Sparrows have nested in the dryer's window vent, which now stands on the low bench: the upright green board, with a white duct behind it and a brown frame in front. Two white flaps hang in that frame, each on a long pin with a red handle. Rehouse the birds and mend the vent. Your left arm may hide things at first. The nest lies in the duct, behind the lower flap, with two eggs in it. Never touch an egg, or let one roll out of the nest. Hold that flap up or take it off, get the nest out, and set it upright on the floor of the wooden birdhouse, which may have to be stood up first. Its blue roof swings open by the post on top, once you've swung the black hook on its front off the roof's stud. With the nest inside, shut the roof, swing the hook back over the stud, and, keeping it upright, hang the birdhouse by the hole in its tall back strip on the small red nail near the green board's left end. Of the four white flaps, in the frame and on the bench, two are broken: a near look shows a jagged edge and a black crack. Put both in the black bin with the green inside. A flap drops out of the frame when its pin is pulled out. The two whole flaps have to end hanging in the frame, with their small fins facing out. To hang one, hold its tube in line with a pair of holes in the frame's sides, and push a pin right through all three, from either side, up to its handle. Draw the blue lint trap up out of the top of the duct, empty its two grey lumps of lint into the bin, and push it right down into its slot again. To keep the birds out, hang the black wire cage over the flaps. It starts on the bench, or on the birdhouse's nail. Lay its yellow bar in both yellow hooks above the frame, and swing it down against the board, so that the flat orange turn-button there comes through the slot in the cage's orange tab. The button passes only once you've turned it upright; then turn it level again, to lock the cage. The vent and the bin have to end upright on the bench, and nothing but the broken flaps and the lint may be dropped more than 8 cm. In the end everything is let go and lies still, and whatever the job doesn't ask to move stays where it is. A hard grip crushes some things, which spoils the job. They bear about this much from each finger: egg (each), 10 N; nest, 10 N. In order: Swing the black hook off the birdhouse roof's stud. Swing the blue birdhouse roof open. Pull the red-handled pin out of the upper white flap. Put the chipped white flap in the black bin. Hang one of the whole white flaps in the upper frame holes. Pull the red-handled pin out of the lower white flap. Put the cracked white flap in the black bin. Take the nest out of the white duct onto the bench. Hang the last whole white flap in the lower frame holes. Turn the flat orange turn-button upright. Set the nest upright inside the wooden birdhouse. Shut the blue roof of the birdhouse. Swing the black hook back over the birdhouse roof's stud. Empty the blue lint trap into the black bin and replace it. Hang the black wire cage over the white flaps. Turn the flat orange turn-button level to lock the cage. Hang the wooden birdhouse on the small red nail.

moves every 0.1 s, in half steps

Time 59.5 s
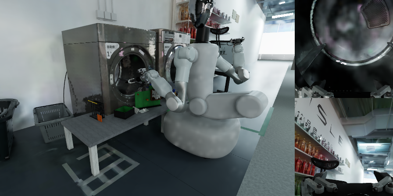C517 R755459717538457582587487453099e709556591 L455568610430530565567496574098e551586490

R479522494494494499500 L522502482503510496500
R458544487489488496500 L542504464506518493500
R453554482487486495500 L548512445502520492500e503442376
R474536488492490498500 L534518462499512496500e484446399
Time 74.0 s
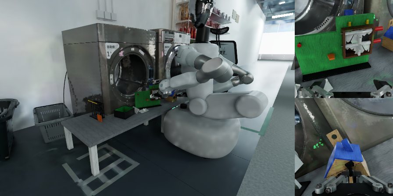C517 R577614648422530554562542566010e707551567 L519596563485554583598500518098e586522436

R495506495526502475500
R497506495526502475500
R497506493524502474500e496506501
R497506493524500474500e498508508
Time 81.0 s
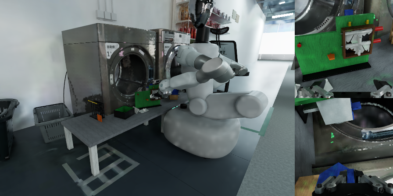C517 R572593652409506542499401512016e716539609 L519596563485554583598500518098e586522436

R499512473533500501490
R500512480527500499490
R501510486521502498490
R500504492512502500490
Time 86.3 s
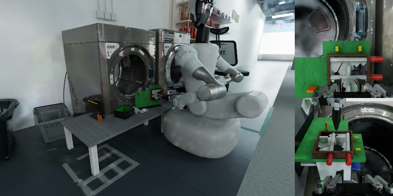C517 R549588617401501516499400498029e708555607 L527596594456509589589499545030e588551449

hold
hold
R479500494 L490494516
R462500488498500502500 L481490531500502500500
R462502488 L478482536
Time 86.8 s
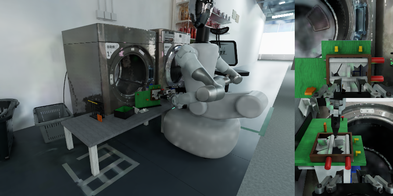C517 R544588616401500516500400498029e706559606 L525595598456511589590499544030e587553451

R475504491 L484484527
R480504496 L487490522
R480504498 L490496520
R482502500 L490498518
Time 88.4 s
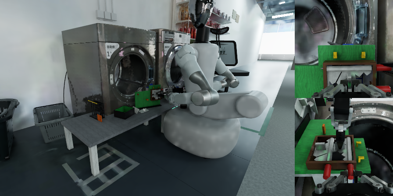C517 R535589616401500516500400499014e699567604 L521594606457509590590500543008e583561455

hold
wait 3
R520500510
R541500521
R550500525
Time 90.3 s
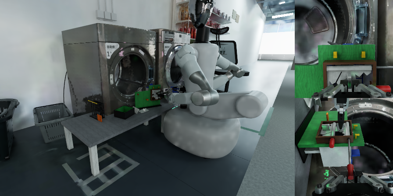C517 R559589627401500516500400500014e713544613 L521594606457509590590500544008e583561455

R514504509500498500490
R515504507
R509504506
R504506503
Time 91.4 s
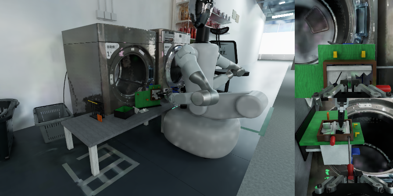C517 R561589628401500515500400500014e714541615 L521594606457509590590500544008e583560455

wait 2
L508500481
L518500465
L516506450
L513508446496498497500
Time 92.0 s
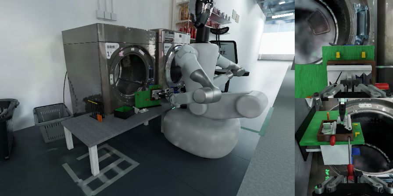C517 R561589628401500515500400500014e714541615 L522593600456508590590500544008e584556452

L489508443495492495500
L467506444493488492500
L468504457495490495500
L468502459495490495500
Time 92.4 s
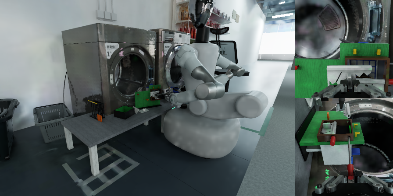C517 R561589628401500515500400500014e714541615 L516594589450513585586498551008e585548446

L457502450493486494500
L454500446493486494500
L474502466497492495500
L474504466495492495500
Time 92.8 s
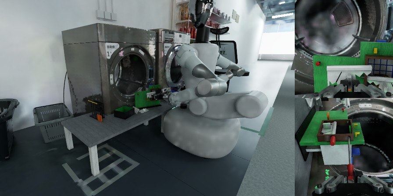C517 R561589628401500515500400500014e714541615 L508593581444517581582497558008e586543444

L460502455495486493500
L452500447493484494500
L470502465495492497500
L470502465497492495500
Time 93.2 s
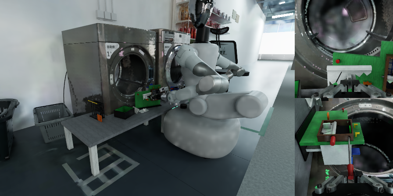C517 R561589628401500515500400500014e714541615 L499593571437523574575496566008e587539442

L458504457495486493500
L451502451493484494500
L470500469496490497500
L465506470495488495500
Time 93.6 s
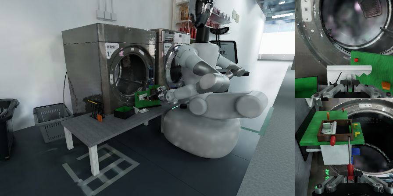C517 R561589628401500515500400500014e714541615 L491594563431528567568495573008e587537441

L449514463494482491500
L438506463493480492500
L459500481496488497500
L455502489498486498500
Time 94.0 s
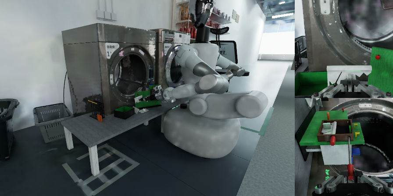C517 R561589628401500515500400500014e714541615 L481597556426535557559496580008e587541443

L441518482493480492500
L428514481493478492500
L427512489495476493500
L430514494497476495500
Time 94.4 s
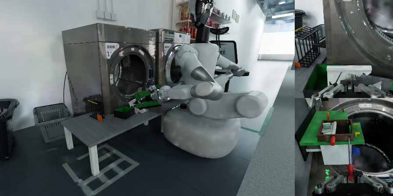C517 R561589628401500515500400500014e714541615 L469603551420544541545498589008e584551448

L438510502499480496500
L458504506500488498500
L464500507500490498500
L469510502497490495500
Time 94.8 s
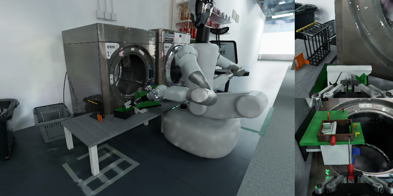C517 R561589628401500515500400500014e714541615 L460605549418548532536499593008e580561455

L471506504498492498500
L474504505500492498500
L481506504500494498500
L485504505500494498500
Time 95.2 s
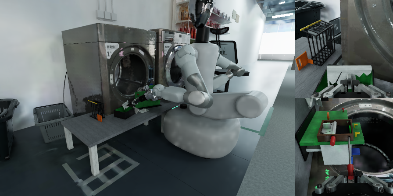C517 R561589628401500515500400500014e714541615 L456607549417550527531500595008e578566459

L485506503
L485504505500496498500e474510505
L485506503498494498500e471508502
L489500506
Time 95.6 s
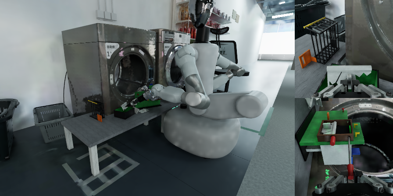C517 R561589628401500515500400500014e714541615 L453608548417551523527500596008e574568460

L494498507
L499500506
L499500504
L499502504
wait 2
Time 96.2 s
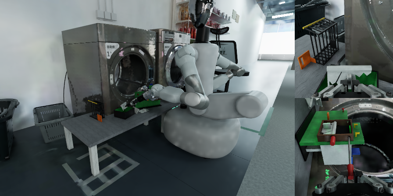C517 R561589628401500515500400500014e714541615 L453608549417551523527500596008e573569460

hold
hold
L500500500500500500527
L500500500500500500527
L500500500500500500521
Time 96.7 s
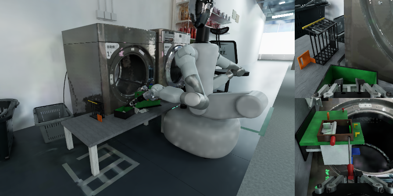C517 R561589628401500515500400500014e714541615 L453608549417551523527500596028e573569461

L500500500500500500507
hold
hold
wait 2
L517490497493504494494
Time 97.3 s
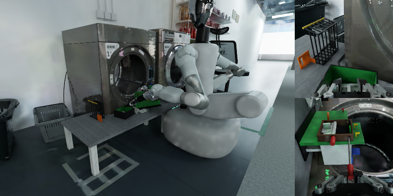C517 R561589628401500515500400500014e714541615 L454608549418552523528501596033e572568460

L532482494486508489494
L525476497479510483500
L516484501473512480500e399484475
L502474511475512483500e317442446
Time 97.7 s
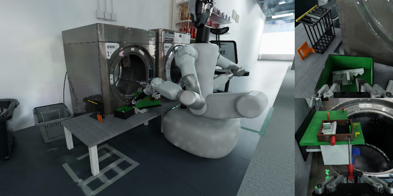C517 R561589628401500515500400500014e714541615 L460608548428566519533509594029e566567458

L498470512471518484500
L490464510468520487500
L490464510468518487500e306394499
L488464510468518487500e323388518
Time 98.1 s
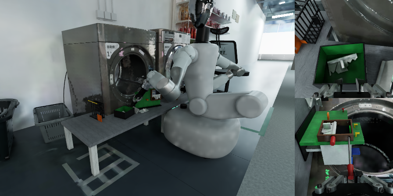C517 R561589628401500515500400500014e714541615 L466608549446584509547521586029e525549453

L476458507469518490500
L475458513471516490500
L478460518474514488500e369380561
L474456529475512491500
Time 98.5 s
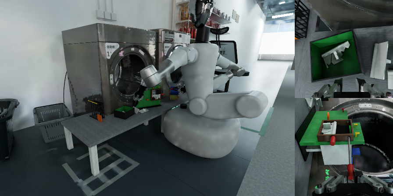C517 R561589628401500515500400500014e714541615 L470609550459591497560529574029e502533461

L479458534472512488500e370348604
L495472546469512483500e367342638
L503480554467510483500e370348663
L503480556464510484500e377350677
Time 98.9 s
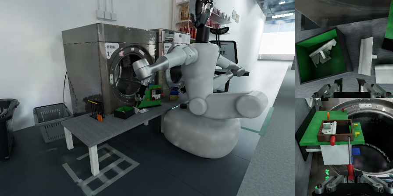C517 R561589628401500515500400500014e714541615 L476611556468594493568528568029e490524472

L496478556466508489500e390358677
L485474554470506496500e405366670
L471468549475506503500e426374652
L464462548482504508500e445390627
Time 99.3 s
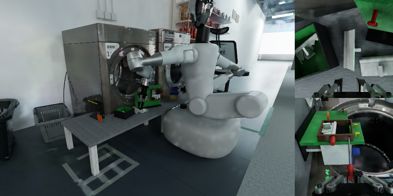C517 R561589628401500515500400500014e714541615 L482615559477596482572529562029e480516489

L461460551492504511500e466416597
L470466555502506509500
L495488534
L507504516498502500500e494472538
